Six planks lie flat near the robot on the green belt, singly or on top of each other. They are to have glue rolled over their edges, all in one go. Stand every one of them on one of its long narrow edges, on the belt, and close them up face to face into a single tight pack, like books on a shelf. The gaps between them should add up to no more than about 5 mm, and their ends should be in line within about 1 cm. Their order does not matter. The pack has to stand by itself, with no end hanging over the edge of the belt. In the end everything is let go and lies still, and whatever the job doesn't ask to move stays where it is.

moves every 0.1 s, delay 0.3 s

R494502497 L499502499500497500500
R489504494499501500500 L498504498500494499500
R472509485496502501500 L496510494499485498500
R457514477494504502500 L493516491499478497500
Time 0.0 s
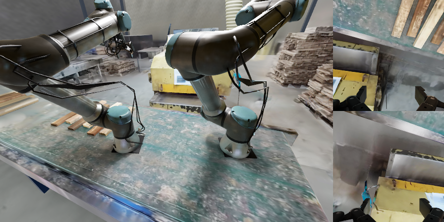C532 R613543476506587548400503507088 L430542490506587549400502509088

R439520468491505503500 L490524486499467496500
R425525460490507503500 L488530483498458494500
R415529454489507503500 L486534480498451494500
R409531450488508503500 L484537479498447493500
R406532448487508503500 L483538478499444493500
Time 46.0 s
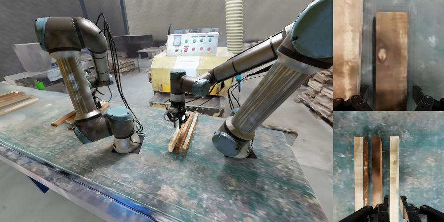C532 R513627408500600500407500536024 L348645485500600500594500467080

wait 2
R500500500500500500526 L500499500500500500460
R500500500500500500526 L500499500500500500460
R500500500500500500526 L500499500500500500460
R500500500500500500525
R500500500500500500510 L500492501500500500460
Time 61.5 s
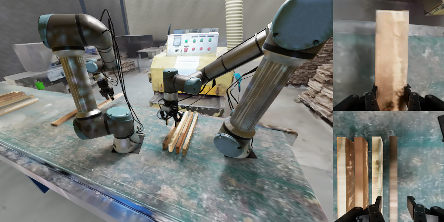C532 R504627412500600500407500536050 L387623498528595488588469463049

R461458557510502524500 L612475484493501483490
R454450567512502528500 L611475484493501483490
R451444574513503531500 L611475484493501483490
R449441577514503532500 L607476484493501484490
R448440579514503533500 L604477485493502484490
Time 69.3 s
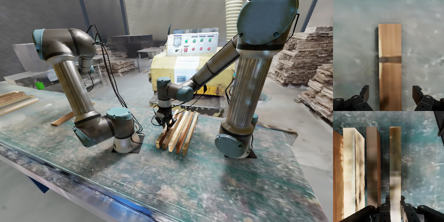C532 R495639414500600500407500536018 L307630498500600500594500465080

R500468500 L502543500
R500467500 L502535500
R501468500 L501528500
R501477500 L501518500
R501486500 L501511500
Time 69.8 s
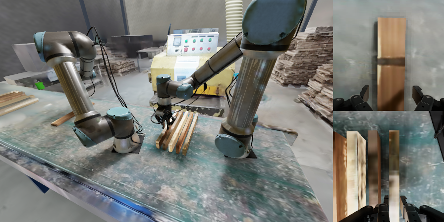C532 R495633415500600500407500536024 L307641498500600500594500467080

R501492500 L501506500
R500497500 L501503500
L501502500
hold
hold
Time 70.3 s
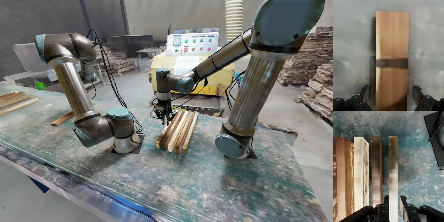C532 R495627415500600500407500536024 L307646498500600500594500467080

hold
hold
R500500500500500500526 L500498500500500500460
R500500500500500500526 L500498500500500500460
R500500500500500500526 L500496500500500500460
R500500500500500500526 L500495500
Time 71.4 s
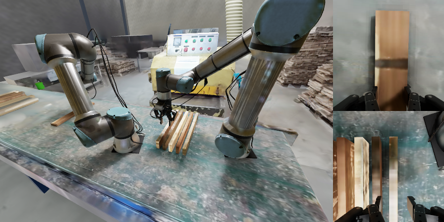C532 R495627415500600500407500536050 L308645498500600499594500467049

L570466496497501491490
L590470494496501488490
L603474493495502487490
L611475493495502486490
L615476492494502485490
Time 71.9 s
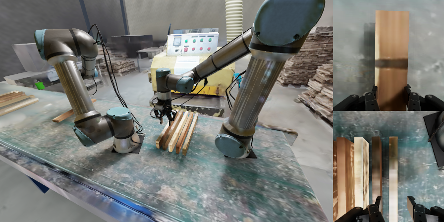C532 R495627415500600500407500536050 L320635497506600497594494467049

L616476492494502485490
L617476491494502485490
L617476491494502485490
L617477491494502485490
R498497504501500502500 L617477491494502485490
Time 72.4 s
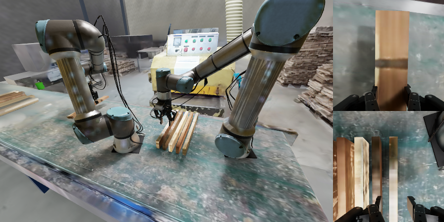C532 R495627415500600500407500536050 L354628495521597491591478466049

R496495507502500503500 L618477491494502485490
R491486518504500508500 L618476491494502485490
R486479527505501512500 L618476491494502485490
R478467542508501519500 L617476491494502485490
R472458554510502524500 L617476491494501485490
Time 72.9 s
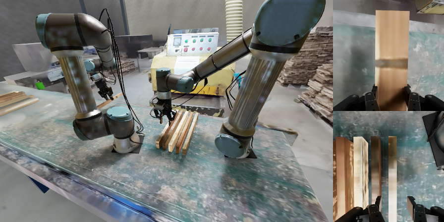C532 R494626416498600501407498536050 L389621493535592485586462466049

R466449564512502529500 L617476491494501484490
R463443572514503532500 L617476491493502484490
R461440574514503533500 L614477491494502485490
R461439575515503534500 L611477491494502485490
R463442571514502532500 L601479492494502487490
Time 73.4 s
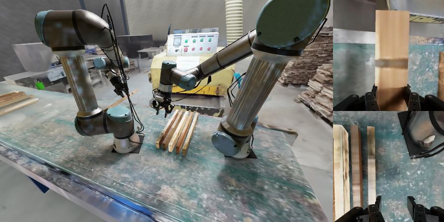C532 R486615430476597510411474537050 L424614491549584479578446467049

R466445567513502530500 L593481493495501488490
R466460560511502526500 L578483494496501490490
R464472555510502522500 L567486495497501491490
R462493546507501516500 L550489496498501493490
R459511537505501511500 L537492497498501495490
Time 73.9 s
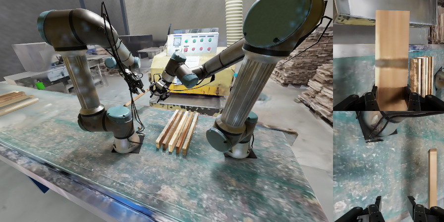C532 R475598452446581524426441533050 L455608489560575473569434470049

R462522528503500506500 L524494498499500497490
R466528521501500503500 L514496499
R473525514 L507498500
R480521510 L504499500
R487514506 L502499501
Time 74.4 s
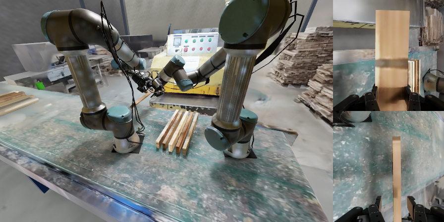C532 R465598463436571529435430530050 L467606488564571471565430471049

R492508503
R495504502
R497502501
hold
hold
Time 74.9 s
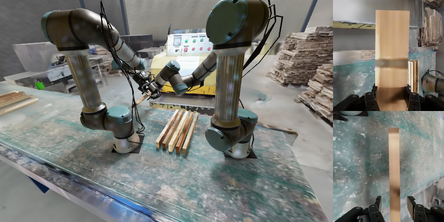C532 R459603466436571529435430530050 L469605488564571471565430471049

hold
hold
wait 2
R500500500500500500460
R500500500500500500460
R500500500500500500460
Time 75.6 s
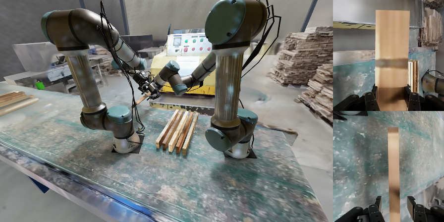C532 R458604466436571529435430530050 L469605488564571471565430471049

hold
R500500500500500500466
R500500500500500500482
R500500500500500500482
R500500500500500500482
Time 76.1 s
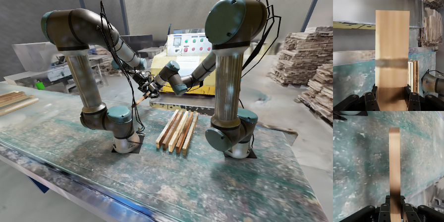C532 R458604466436571529435430530018 L469605488564571471565430471049

L500500499500500500532
L500500500500500500532
R505505498 L496496501500500500532
R510509496500500499490 L492492503500500500532
R524514488497499492490 L479481509500500500531
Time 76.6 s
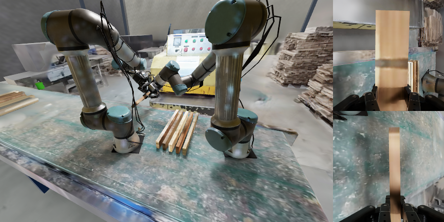C532 R458604466436571529435430530018 L469605488564571471565430471049

R536517482494499485490 L466472514500501500516
R549520466490498475490 L446469522
R559522451486498467490 L430469528
R559522434484497462490 L420474531
R556521420484496461490 L414477532
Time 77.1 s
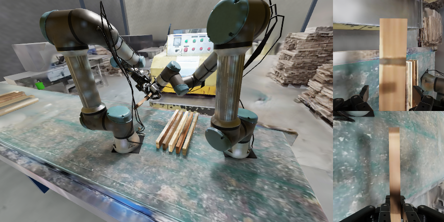C532 R463606464440575527432434531018 L465601490564571471565430471081

R548518412485496463490 L418481530
R540516409486497466490 L424484528
R531515412488497470490 L436488523
R525515417489498473490 L445490520
R518527432492498479490 L459493515
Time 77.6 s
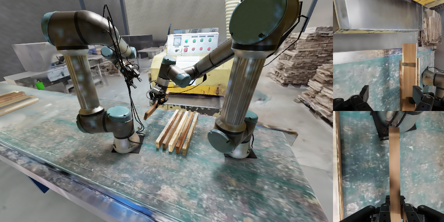C532 R479614445471595512412468536018 L442594499564571470564430470081

R513539446494498484490 L469495511
R508549465496499490490 L481497507
R506556478498499494490 L488499504
R503552488499500497490 L494500502
R502548494 L497501501
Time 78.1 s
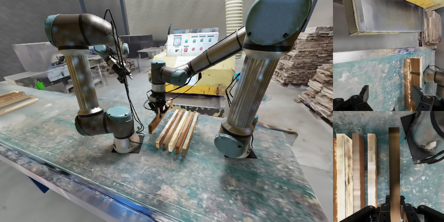C532 R485620422496600501407496536018 L427590504564571470564430470081

R502537497
R501528498
R501518499
R501511499
R501506499
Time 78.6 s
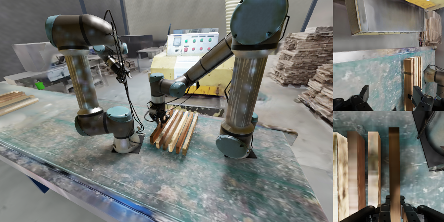C532 R486636418500600500407500536018 L425590505564571470564429470081

R501503499
hold
hold
hold
hold
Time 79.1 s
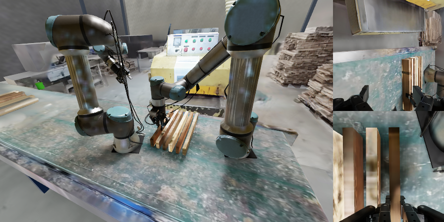C532 R486639418500600500407500536018 L424590505564571470564429470081

hold
R500499500500500500514
R500499501500500500506
R500494501500500500506
R499490501500500500506
R499478501
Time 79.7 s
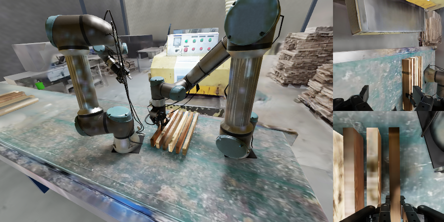C532 R487639418500600500407500536018 L424590505564571470564429470081

R499467501
R500466501
R500467501
R500477500
R500485500
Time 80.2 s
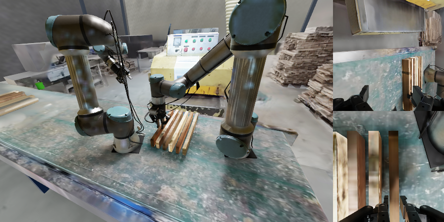C532 R486634418500600500407500536024 L424590505564571470564429470081

R500492501
R499496501
R499498501
hold
hold
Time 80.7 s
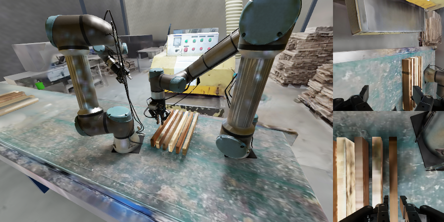C532 R487628418500600500407500536024 L424590505564571470564429470081

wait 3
R502501502499500497540
R503501504498500494540
R508502510494500485540
R511502515491500478540
R514502520489500471540
